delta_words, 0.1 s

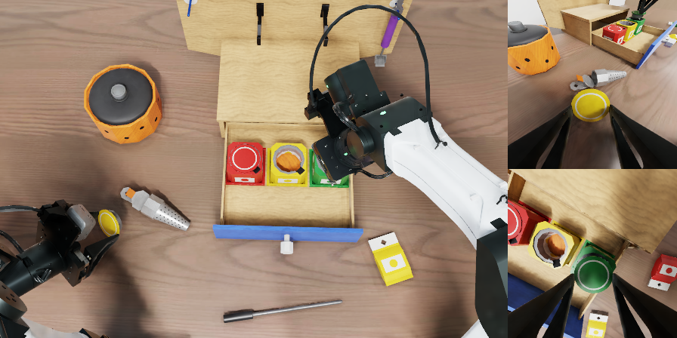R 123 824 331, -15 96 24, 88 2 47, 51. L -266 865 220, 63 50 60, 69 0 -72, 51. Camera 915, -2 94 35, 100 2 0

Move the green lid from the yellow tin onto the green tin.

R down 6 near 2 tipaway 0 close 5 L close 4
